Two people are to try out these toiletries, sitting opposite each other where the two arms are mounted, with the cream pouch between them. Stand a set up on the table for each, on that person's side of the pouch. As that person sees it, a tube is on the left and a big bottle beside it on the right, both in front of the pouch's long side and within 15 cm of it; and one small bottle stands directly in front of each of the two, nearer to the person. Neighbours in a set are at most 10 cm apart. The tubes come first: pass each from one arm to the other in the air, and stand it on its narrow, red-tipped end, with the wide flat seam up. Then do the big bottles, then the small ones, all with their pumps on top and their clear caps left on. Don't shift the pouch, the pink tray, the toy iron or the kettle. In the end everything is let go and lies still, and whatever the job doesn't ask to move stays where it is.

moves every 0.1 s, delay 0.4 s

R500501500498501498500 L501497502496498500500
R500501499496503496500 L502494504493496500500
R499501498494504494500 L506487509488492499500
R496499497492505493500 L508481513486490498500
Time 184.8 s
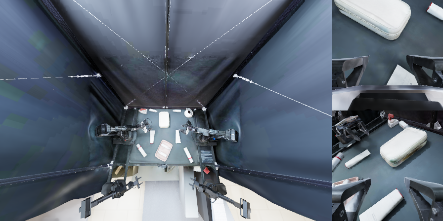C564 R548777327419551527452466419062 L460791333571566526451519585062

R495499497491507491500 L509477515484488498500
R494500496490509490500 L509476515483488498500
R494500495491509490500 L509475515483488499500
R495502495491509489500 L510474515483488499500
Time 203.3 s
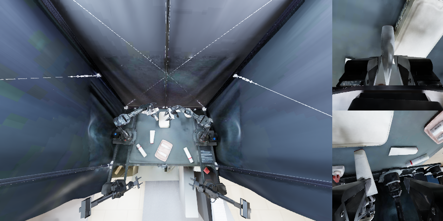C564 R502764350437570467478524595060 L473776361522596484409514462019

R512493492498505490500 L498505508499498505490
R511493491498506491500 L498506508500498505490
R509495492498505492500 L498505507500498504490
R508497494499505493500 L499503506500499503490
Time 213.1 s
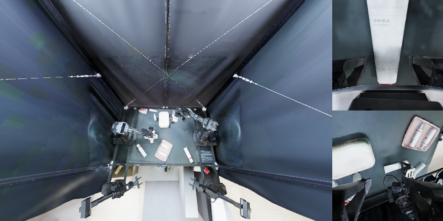C564 R518752337461588472510534593060 L463810299500600499400500499060

hold
L499500501500501500460
L499500501500501500460
L500500500500501500460
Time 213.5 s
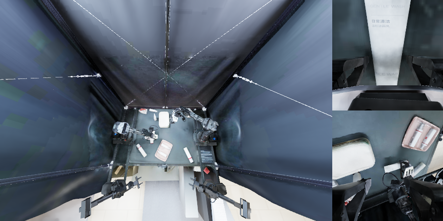C564 R518752337461588472510534593060 L463813299500600499400500499060

L500500500500501500460
L500499501500500500460
L500500500500501500460
hold
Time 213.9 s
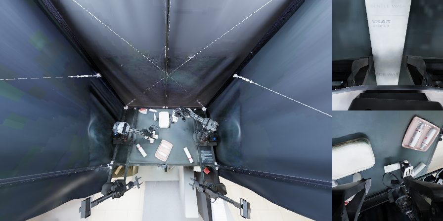C564 R518752337461588472510534593060 L463813299500600499400500499046

hold
L501492501
L501485502502501500490
L511479508509502499490
L523473514515504498490
L530471517520505497490
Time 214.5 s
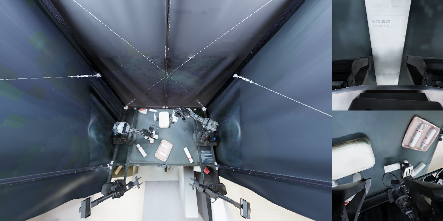C564 R518752337461588472510534593060 L462813299499600499400499499045

L532472519522505498490
L533475520523504499490
L534475521523504499490
L535475520523504498490
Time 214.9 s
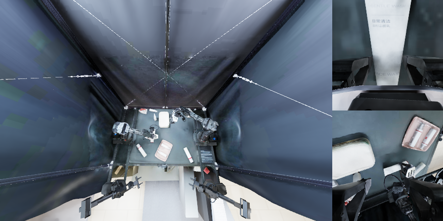C564 R518752337461588472510534593060 L465808302498599512400498502045

L535475520523504498490
L536475520524505499490
L537476519524505499490
L537476519523505499490
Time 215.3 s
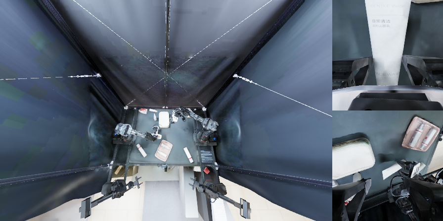C564 R518752337461588472510534593060 L474801308498594535400496506045

L538475518523505499490
L538474518524504498490
L536475517523504498490
L525479512516503498490
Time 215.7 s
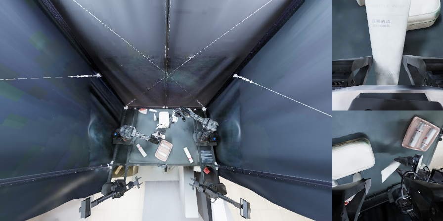C564 R518752337461588472510534593060 L485795315500580560401492511045

L522480510513502497490
L521480509512502497490
L521480509512502496490
L515483506508502497490
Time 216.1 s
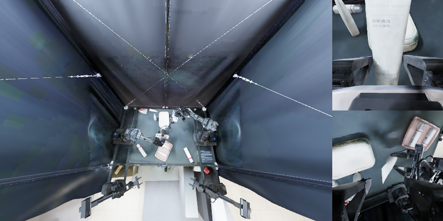C564 R518752337461588472510534593060 L497790322503559580402487514045

L513484505507501496490
L513484505507501496490
L512484505507500496490
L511485505506500496490
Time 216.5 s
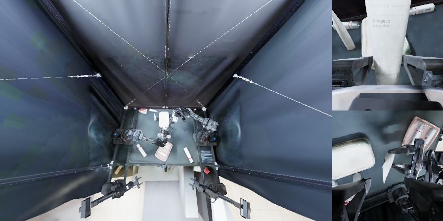C564 R518752337461588472510534593060 L503787325506548587402485515045

L509485504504500496490
L509485503505500495490
L510484504505500495490
L510484505505500495490
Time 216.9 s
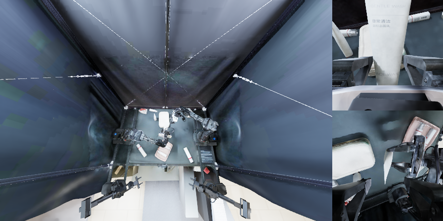C564 R518752337461588472510534593060 L506785326507542591402485515045

L507486503503500495490
L505487503502499496490
L504488502501499496490
L504488501501500496490
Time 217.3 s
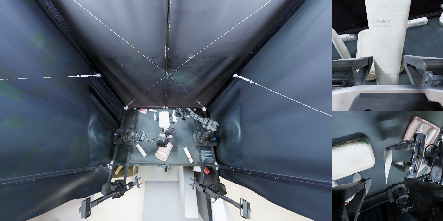C564 R518752337461588472510534593060 L508784327508537592402485515045

L504488501501500496490
L503488502501500496490
L503489502501499497490
L502491501
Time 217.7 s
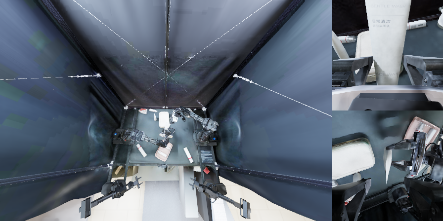C564 R518752337461588472510534593060 L508784327509536593402485515045

L501493501
L500496501
L500496501
L500496501
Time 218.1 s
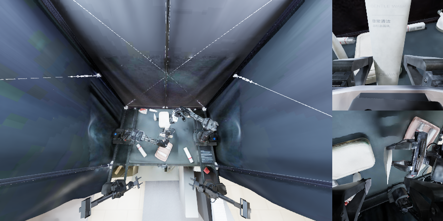C564 R518752337461588472510534593060 L509782327509535593402487515045

L500496501
L500498501
hold
hold
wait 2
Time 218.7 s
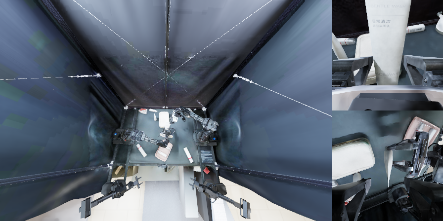C564 R518752337461588472510534593060 L509781328509534593402488514045

hold
R496508496504500499500
R492518492508501499500
R487527486510500499500
R485530483511499499500
R486529486508499499500
R487528489504499500500
R490524493
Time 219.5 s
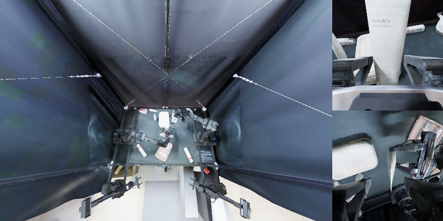C564 R517756337462590477512529595060 L509781328509534593402488514045

R493520495
R495514495
R497510495
R498506495500499499460
